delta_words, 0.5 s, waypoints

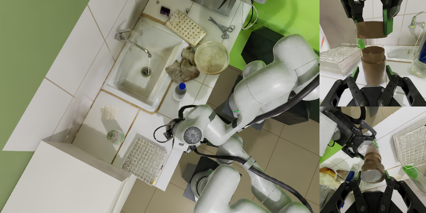R 73 1357 136, -15 97 20, -81 0 -59, 77. L 90 1462 125, -97 7 22, 22 0 98, 91. Camera 1526, 0 99 17, 100 0 0

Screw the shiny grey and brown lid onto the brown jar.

R right 0 tipaway 0 close 41 L left 23 down 4 away 9 cw 1 tipleft 1 open 1
